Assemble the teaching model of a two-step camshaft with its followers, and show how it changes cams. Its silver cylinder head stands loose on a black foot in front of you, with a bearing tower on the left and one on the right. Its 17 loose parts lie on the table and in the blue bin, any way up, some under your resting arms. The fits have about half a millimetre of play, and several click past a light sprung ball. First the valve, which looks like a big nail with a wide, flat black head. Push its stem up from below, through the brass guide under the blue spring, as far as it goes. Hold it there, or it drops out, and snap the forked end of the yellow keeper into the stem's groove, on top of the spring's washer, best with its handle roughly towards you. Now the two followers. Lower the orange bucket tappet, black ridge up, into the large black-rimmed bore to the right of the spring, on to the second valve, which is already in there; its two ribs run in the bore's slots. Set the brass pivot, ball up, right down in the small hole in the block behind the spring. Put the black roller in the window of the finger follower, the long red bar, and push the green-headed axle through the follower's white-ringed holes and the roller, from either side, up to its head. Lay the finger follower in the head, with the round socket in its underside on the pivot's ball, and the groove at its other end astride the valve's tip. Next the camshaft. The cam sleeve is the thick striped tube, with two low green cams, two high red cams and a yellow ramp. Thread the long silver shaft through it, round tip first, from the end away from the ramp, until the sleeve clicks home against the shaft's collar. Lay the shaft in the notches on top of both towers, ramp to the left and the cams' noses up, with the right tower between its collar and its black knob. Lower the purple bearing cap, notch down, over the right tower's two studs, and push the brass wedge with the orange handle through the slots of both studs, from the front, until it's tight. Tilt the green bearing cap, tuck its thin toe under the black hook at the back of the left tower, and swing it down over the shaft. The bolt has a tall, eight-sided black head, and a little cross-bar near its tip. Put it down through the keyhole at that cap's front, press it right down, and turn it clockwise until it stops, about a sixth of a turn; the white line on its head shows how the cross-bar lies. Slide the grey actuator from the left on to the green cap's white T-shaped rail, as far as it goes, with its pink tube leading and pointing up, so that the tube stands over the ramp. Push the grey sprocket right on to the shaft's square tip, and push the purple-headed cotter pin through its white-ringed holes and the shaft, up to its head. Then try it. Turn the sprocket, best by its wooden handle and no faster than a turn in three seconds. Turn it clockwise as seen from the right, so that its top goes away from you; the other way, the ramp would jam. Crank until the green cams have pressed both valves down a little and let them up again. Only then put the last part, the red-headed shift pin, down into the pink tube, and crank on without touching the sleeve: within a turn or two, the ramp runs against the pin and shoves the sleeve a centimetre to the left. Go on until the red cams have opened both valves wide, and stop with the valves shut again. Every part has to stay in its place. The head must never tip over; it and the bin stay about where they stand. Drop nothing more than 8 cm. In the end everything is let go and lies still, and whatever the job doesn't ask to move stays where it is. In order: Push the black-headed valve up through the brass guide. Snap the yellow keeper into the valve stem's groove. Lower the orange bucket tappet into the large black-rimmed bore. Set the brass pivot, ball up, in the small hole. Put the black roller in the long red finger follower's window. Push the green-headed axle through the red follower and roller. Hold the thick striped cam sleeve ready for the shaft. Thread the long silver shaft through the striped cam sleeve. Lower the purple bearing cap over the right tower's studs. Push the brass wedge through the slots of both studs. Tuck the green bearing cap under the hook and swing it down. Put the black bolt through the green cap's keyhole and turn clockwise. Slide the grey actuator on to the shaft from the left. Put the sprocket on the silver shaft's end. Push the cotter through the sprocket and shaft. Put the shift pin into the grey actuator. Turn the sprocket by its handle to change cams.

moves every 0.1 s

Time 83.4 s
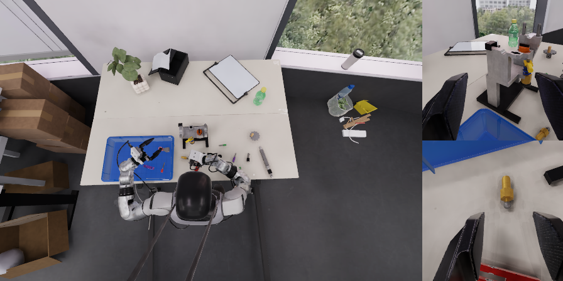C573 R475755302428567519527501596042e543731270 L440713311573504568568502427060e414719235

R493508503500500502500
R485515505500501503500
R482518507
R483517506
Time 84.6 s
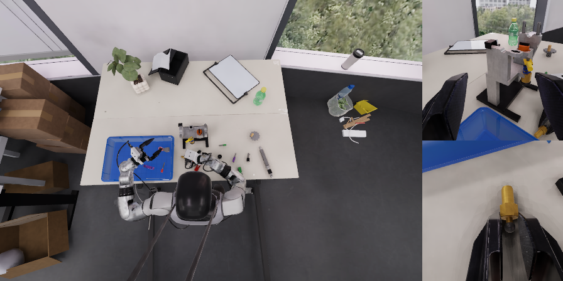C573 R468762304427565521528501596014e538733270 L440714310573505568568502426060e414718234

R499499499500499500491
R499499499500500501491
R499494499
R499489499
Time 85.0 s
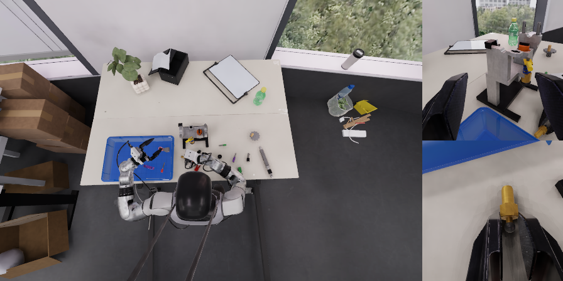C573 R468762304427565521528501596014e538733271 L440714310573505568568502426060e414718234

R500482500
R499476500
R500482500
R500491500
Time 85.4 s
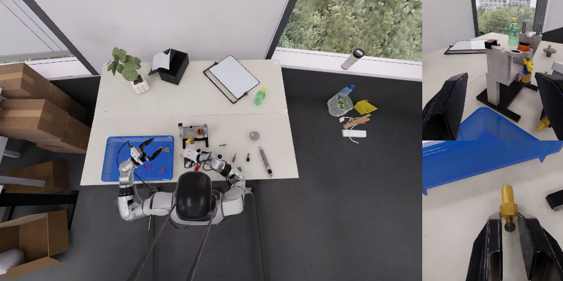C573 R467756304427565521528501596014e537731272 L440714310573505568568502426060e414718234

R501498501
hold
hold
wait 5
R503490501503497500490
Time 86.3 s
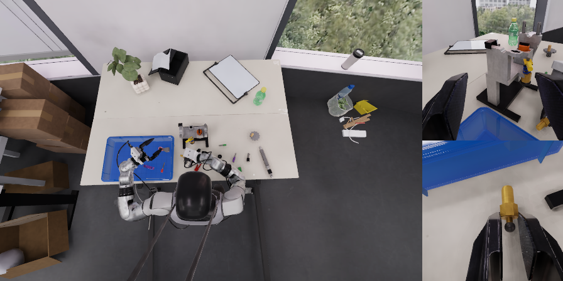C573 R468755305427564521528500596014e538731273 L440714310573505568568502426060e414718234

R507480503506494501490
R512461504513488503490
R515447503518483504490
R515436500524477503490
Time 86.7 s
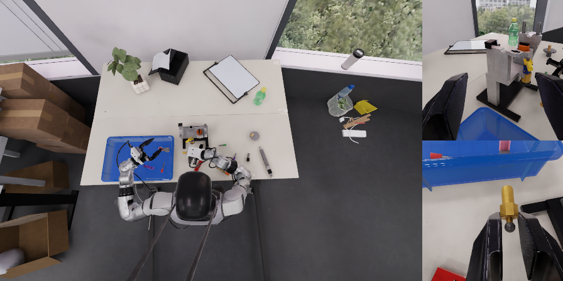C573 R473741307423560521513484598014e545723277 L440714310573505568568502426060e414718234

R513432495527473502490
R514433489530470498490
R518436487532469494490
R522443488534470488490
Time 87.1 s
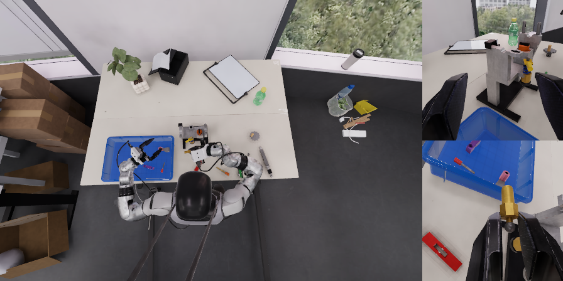C573 R478718303419558512477451584014e553708281 L440714310573505568568502426060e414718234

R524449490535471484490
R526457498536475480490
R527463505536478477490
R526468519536484475490
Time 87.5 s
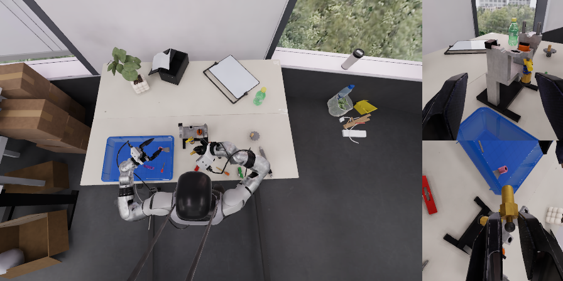C573 R486702300432571515439433542014e556693282 L440714310573505568568502426060e414718234

R524472529536488473490
R516482545535493471490
R509491554534496470490e478470509
R498510560529499470490e472476512
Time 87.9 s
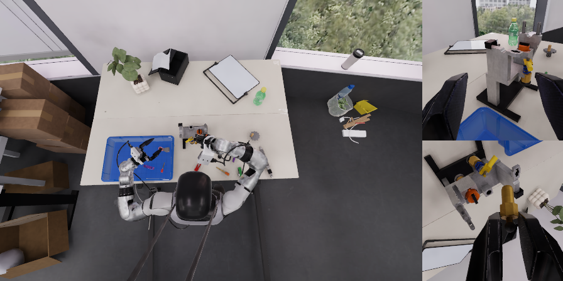C573 R489695313455579541414449504014e549683285 L440714310573505568568502426060e414718234

R492524561524502472490
R483541555518502474490
R482547551517503475490
R484547542514502477490e459503511
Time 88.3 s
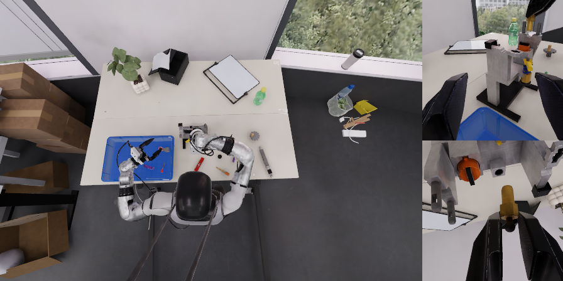C573 R480710328478579557403479491014e535682291 L440714310573505568568502426060e414718234

R487541536512502480490e461503506
R493529528509503486490
R496521522506504490490
R502507516504504496490
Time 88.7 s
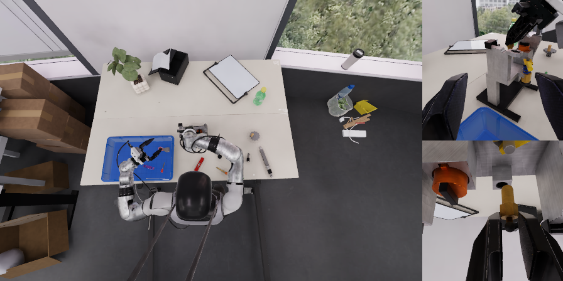C573 R476722335491577563401497490014e525683292 L440714310573505568568502426060e414718234

R504500512503504499490
R505495509503503500490
R505495508502503500490
R504495507502503501490
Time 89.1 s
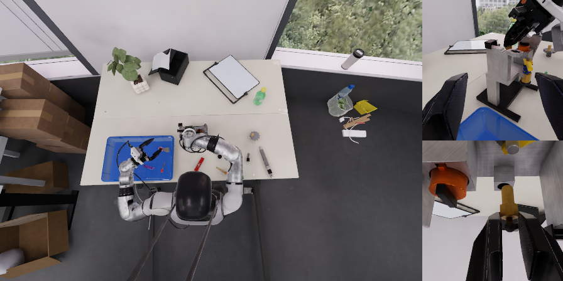C573 R476723336493577563400499490014e524684292 L440714310573505568568502426060e414718234

R504495506502503501490
R502495505502502501490
R502496503
R501497502
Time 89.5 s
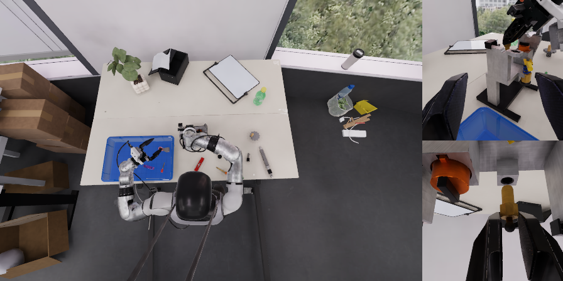C573 R477722337493576565400498492014e524684292 L440714310573505568568502426060e414718234

hold
hold
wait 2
R499502503500501501490
R499505507
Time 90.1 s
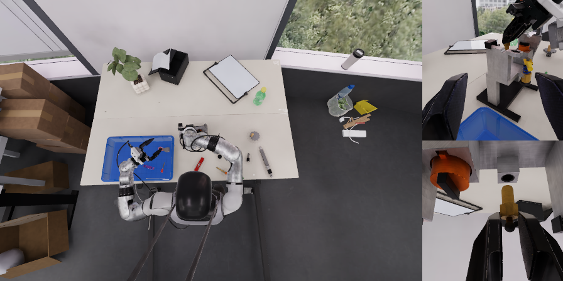C573 R477721338493576565400497493014e524684292 L440714310573505568568502426060e414718234

R499507509
R499509508499500500490
R499511505
R500512502
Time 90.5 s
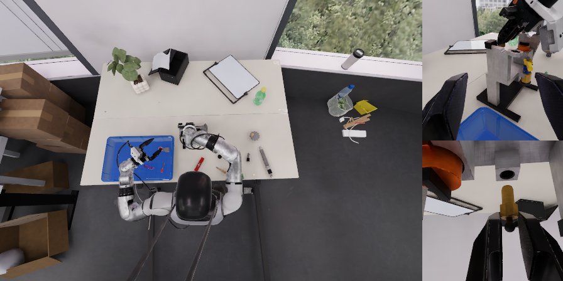C573 R477723340493575565400496494014e522684292 L440714310573505568568502426060e414718234

R500509500
R500506499
R499504498
R499504498
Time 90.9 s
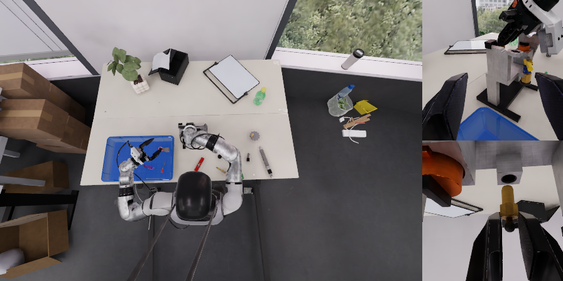C573 R477724341493575565400496494014e522685292 L440714310573505568568502426060e414718234

R499504498
R499504498
R499503498
R499502499
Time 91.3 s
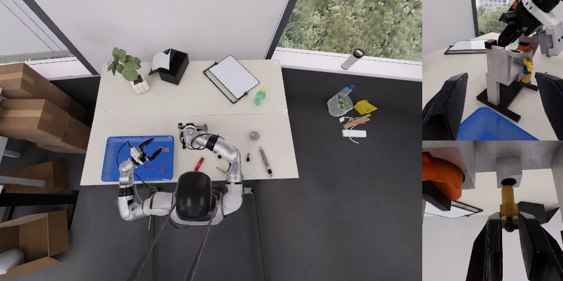C573 R477725340493576565400497494014e522685293 L440714310573505568568502426060e414718234

hold
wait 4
R500501500
R500502500
R500503500
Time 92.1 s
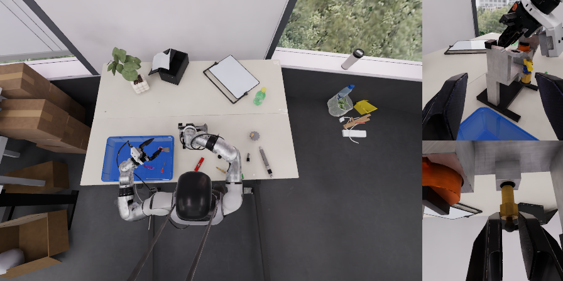C573 R477726340493576565400497493014e522686293 L440714310573505568568502426060e414718234

R500503500
R500503500
R499503500
R499503500
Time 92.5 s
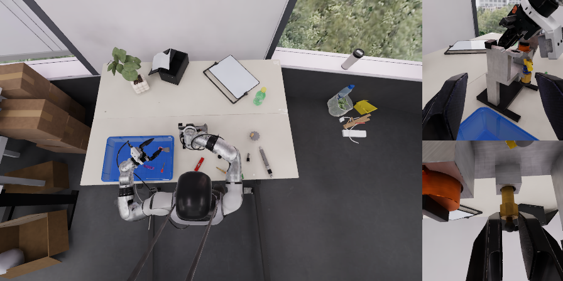C573 R476727340493576565400497493014e522686293 L440714310573505568568502426060e414718234

R500502500
hold
hold
hold
R500501500
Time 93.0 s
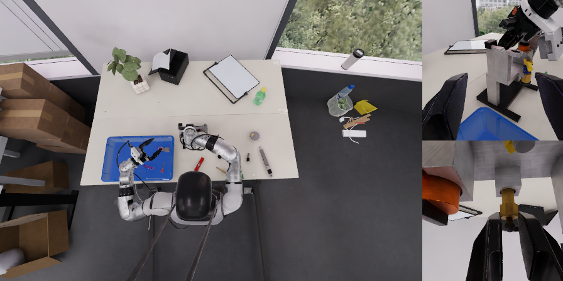C573 R476727340493576565400497493014e522687293 L440714310573505568568502426060e414718234

R500503500
R500504500
R500504500499501500490
R500504500
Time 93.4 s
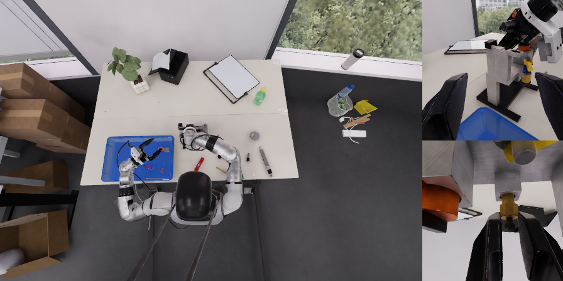C573 R476728340493576564400497494014e522687293 L440714310573505568568502426060e414718234

R500504500
R500504500498500500490
R500504500
R500504500
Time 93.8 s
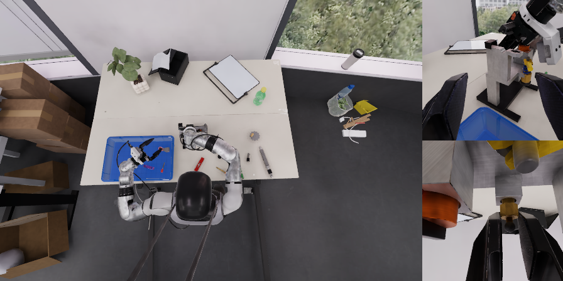C573 R476730340493577564400497494014e522688293 L440714310573505568568502426060e414718234

R501504500
R500503499
hold
hold
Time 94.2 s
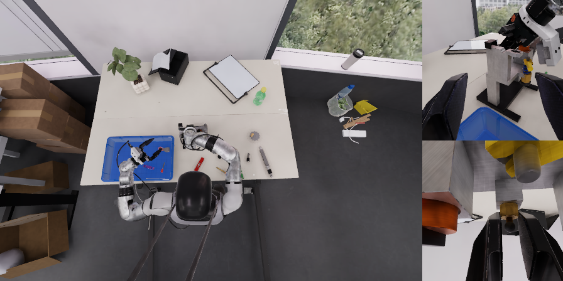C573 R476730340493577563400496494014e522688293 L440714310573505568568502426060e414718234

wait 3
R500500500
R500500501
R500500501500500500516
R500500501500500500516
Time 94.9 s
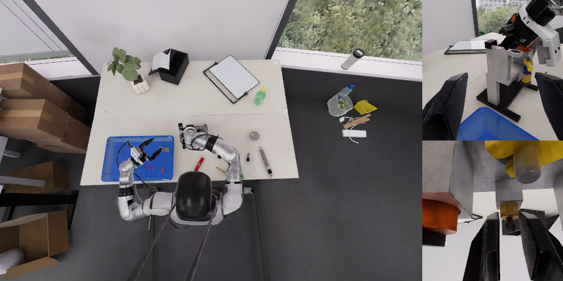C573 R476730340493577563400496494022e522688293 L440714310573505568568502426060e414718234

R500500500500500500512
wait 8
R500497499
R501495497
R501490493
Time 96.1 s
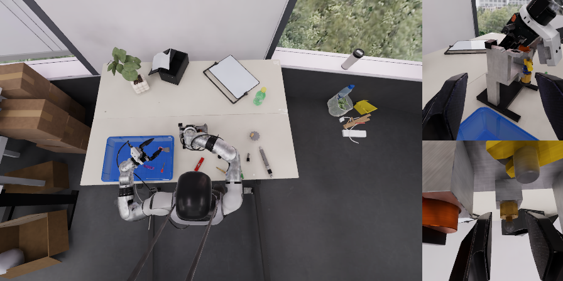C573 R477730340493577563400497494029e522688293 L440714310573505568568502426060e414718235

R502486491
R501482487 L509494499501505505492
R502480486 L519488498502510511492
R501475483499501503530 L538482497504520523495
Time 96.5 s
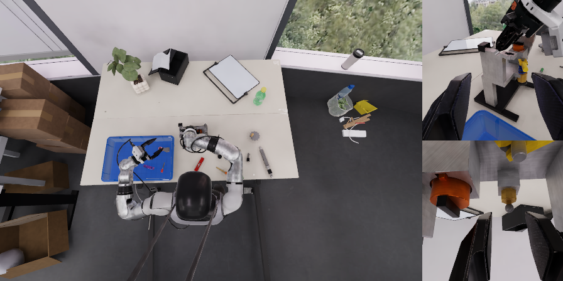C573 R477724336494577564400497494035e525685292 L445711310578511562561509421053e412714237

R501472482498503506530 L550480496506527531500
R508461479494510520517 L552487495506528533500
R514452476489516532500e539484492 L547496495504525529500
R524453476486521542500e552489487 L536504496502519523500
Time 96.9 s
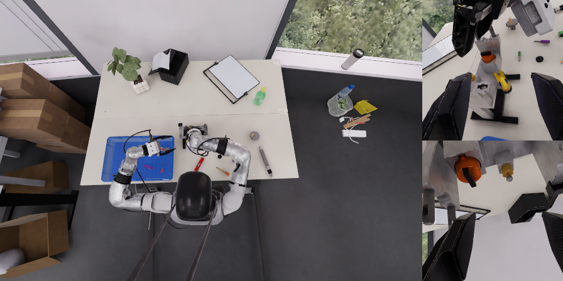C573 R482710330483578560405472510058e535682290 L463704308585537537523535409053e409701250

R525463474484520544500 L527509497500515518500
R527472478485520546500 L521513498498512515500
R529474483486522547500 L520513499499511515500
R527478488487521546500 L521516499499511517500
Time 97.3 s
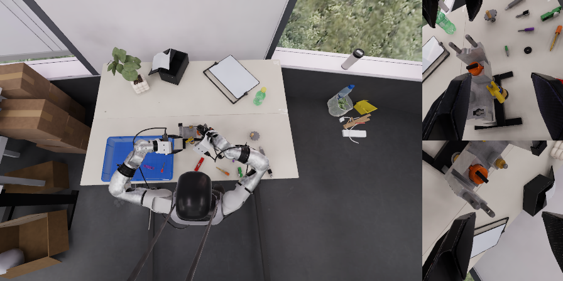C573 R494702323458572555439433542058e554685282 L472704307582552524499542409053e411696260

R527480492488521546500 L522518499499512518500
R528484496488520543500 L528522500501515523500
R529486498490520541500 L532526500502517526500
R528488498491518538500 L538534501504520531500
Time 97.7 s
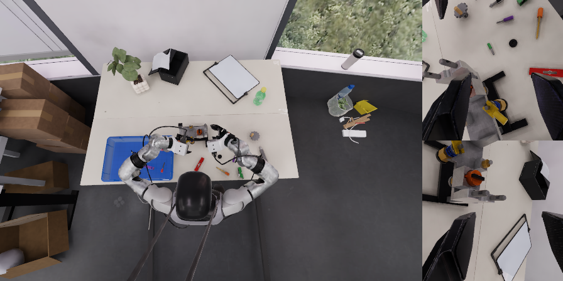C573 R505700322440555558492424564058e565695270 L484710305570571509468542415053e420696275

R531489499492518536500 L541543501504522534500
R536491499493517536500e516524459 L541549503506523535500
R540492499494518536500e512528458 L539552504506523535500
R548496496493519538500 L536552506507521532500
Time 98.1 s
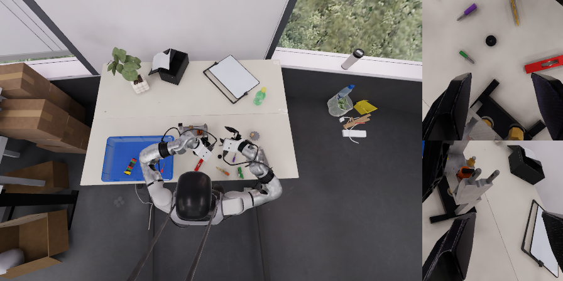C573 R518703322435537566538441571058e570705256 L501726303539592496429527435053e440694290

R556496496493521540500 L535551507508520530500
R567503494492522539500 L528547509508517526500e564494506
R571506492492521537500 L526542508508516523500e562496498
R566512491492517532500 L519534509507512518500
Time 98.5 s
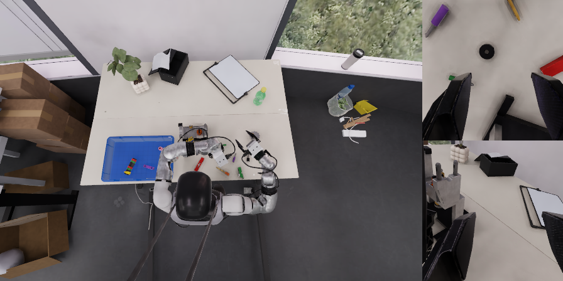C573 R541706320443516581577478559058e567719243 L513743302509600496411506456053e463694293

R559512491493514528500 L514529508505509514500
R542510493495510520500 L508517511506505509500
R529508494496506513500 L505511510505503507500
R513505496498502506500 L501504508504501504500
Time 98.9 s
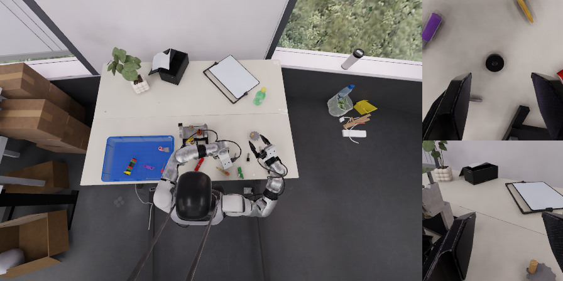C573 R556709318451507587587500549058e564723238 L517750303499600499407499463053e473697291

R505503497 L500501506503500502500e506494498
R499502497 L499498505e503492499
R498501497 L500497504
R498501497 L501497503
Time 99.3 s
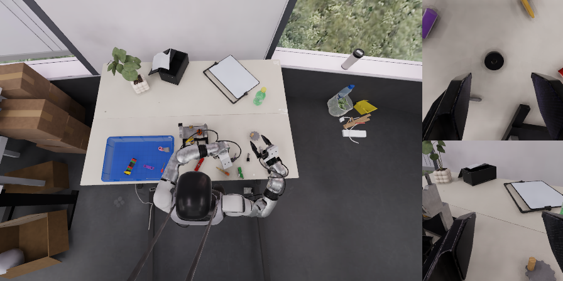C573 R557710318452507587588502548058e564723238 L516751304497600500407498463053e474696290

R498501497 L501496503
R497500498 L501497503
R497500499 L501499501
L500499501
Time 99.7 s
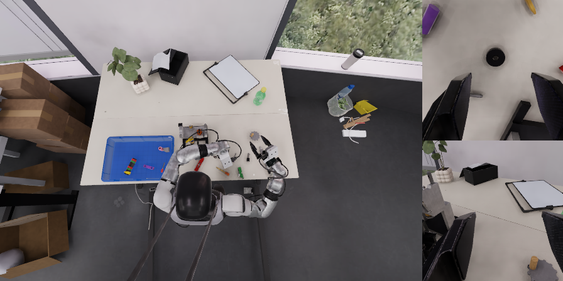C573 R557710317451507587587502549058e564723237 L516750305497600502407498463053e474695290

hold
hold
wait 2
L501507500
L501514500499500499500
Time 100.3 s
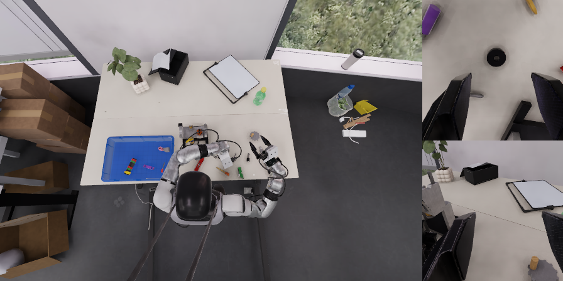C573 R557710317451507587587502549058e564723237 L517751304498600502407498463053e474696290

L501519500499500498500
L500520501
L500520501
L499522502
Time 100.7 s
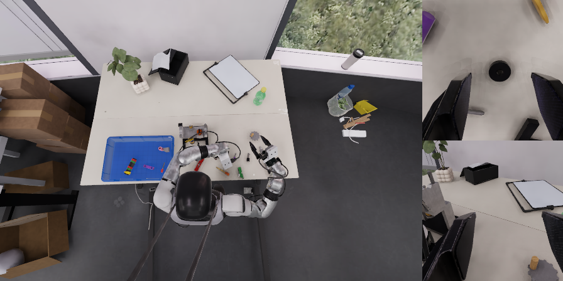C573 R557710317451507587587502549058e564723237 L517758304500600499407500462053e475700289

L498519502
L498515502
L498508502
L499505501
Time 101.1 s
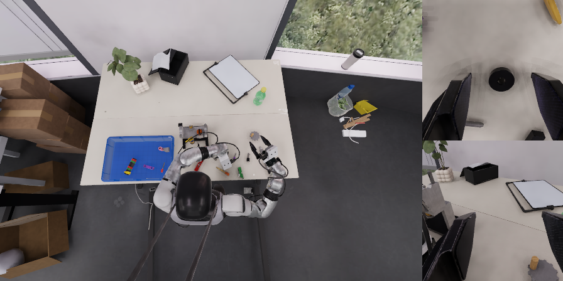C573 R557710317451507587587502549058e564723237 L517762304500600500407500462053e476702289

L499503500500501500460
L499502500500500500460
L498502500500500500471
L498502500500500500489
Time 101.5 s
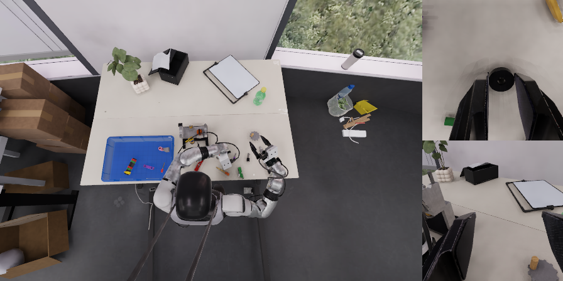C573 R557710317451507587587502549058e564723237 L517762304500600500407500462022e476702289

L499502500500501500489
L499502500500500500489
L499497500
L500492499
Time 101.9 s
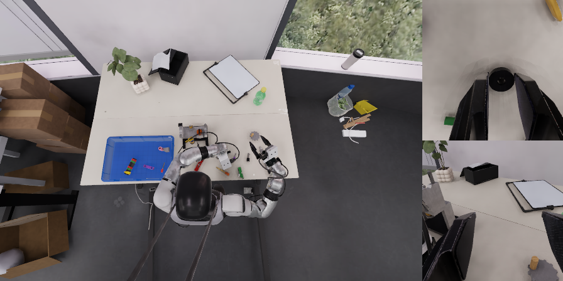C573 R557710317451507587587502549058e564723237 L517762305500600500407500462022e475702289

L500483499
L502475499
L502480499
L503490497
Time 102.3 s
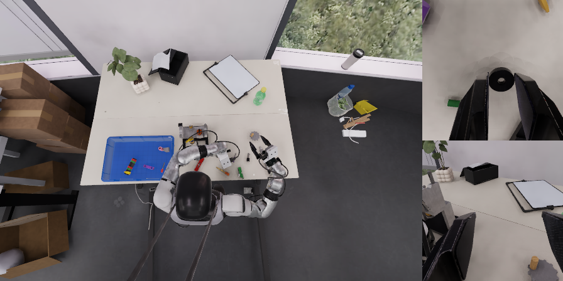C573 R557710317451507587587502549058e564723237 L516756305500600502407500462022e474699290

L503495497
L503495499
L503496499
L503496499
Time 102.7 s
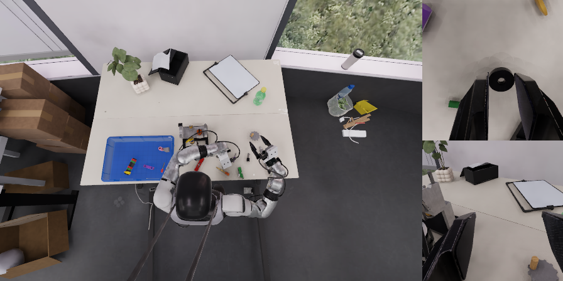C573 R557710317451507587587502549058e564723237 L516756305500600501407500463022e474699290

L502497499
L502498499
hold
hold
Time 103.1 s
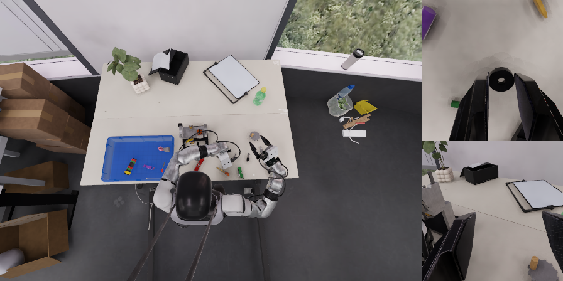C573 R557710317451507587587502549058e564723238 L517755304500600501407501463022e474698290

hold
hold
R494493503503496496463 L499496497498499499490
R488486506505491492463 L498493494497497497490
R473477507510481484476 L496486486492494494490
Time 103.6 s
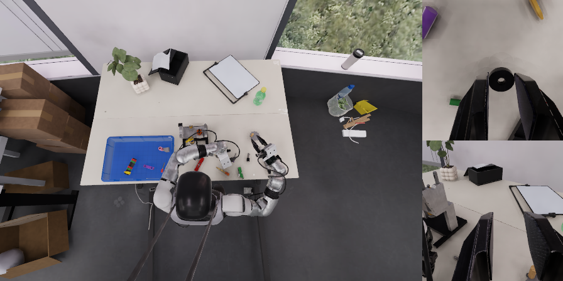C573 R553706319445507583583493556024e565721241 L516754304502600498408501460022e471697291

R462474507513475478495 L495480480489490490490
R453477502515472473500 L495472474484487486490
R451484497516471472500 L495468471481484483490
R451493490516471470500 L492463473478480479490
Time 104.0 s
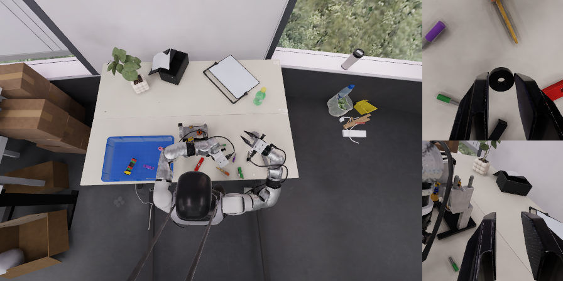C573 R537697319423515561551457575022e568714251 L512744297520596482418506443022e459696293

R451499485517471469500 L488458477476477475490
R454509481517472468500 L484459488476475473490
R454514478518472468500 L480460498477474472490
R459523477517473467500 L477468512481475474490
